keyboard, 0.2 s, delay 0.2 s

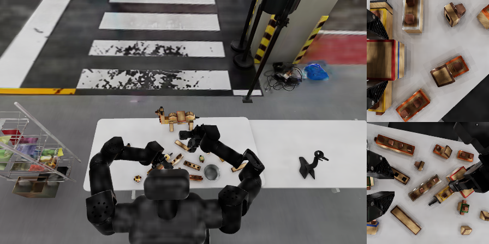R 66 1198 546, -27 96 -3, -16 -1 99, 21. L -150 1377 490, -2 100 2, -69 0 -72, 63. Camera 1429, 1 85 53, 100 -2 0

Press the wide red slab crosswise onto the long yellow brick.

L> f2 w1 x15
